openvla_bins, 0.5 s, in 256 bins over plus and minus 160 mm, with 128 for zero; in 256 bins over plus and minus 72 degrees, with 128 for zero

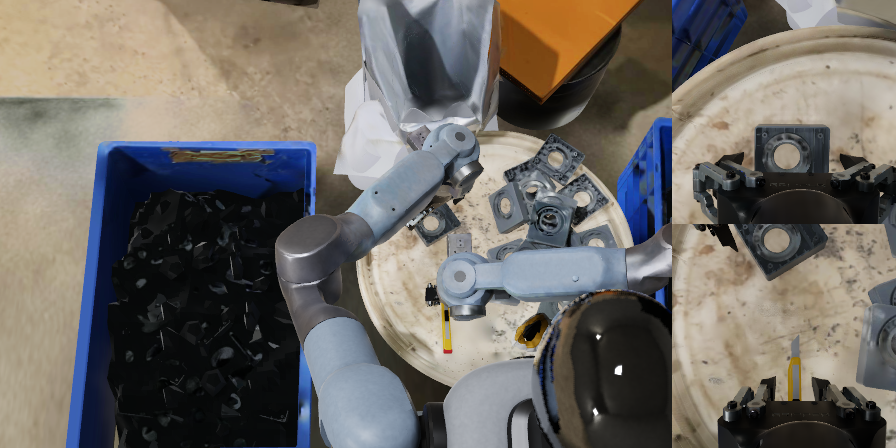R 208 148 1780, 0 20 98, 100 0 0, 39. L 190 -14 1838, 0 36 93, 85 -49 20, 103. Camera 1718, 0 -36 -93

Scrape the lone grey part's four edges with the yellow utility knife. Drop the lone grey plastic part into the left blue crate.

128 130 127 128 128 128 0 128 128 128 128 128 128 132
